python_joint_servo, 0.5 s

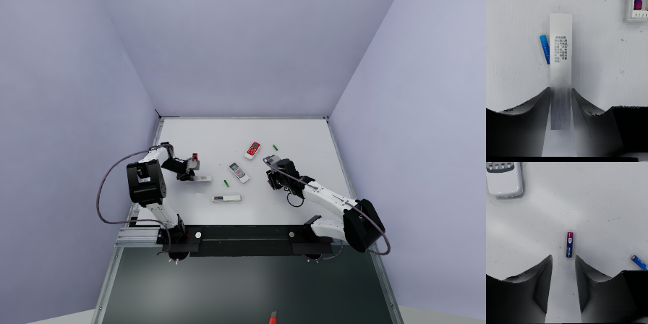R joints 33 69 34 -11 -1 0, 253 -141 72, 57 39 -72, 55 -84 -1, 28. L joints 10 101 63 -61 43 103, 285 271 58, 2 -68 -73, -100 -3 0, 26. Camera -171 21 957, 52 -1 -85, -1 -100 1
right.servo_j([0.575, 1.199, 0.586, -0.193, -0.010, 0.000])
right.gripper.move(0.028)
left.servo_j([0.182, 1.755, 1.096, -1.065, 0.752, 1.804])
left.gripper.move(0.026)

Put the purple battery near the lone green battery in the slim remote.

right.servo_j([0.547, 1.213, 0.495, -0.063, 0.007, 0.006])
left.gripper.move(0.000)
